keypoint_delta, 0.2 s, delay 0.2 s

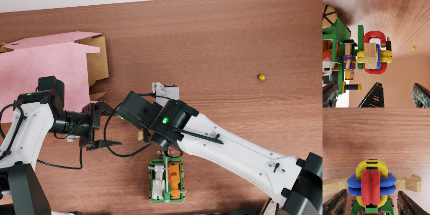R 1 744 209, 0 95 32, 100 -1 1, 50. L -125 765 206, 82 57 3, 0 -5 100, 69. Camera 909, -1 94 33, 100 1 0

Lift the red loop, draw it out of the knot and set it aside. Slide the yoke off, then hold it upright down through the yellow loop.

R500500500504500500495500500 L509507496505498497507486488
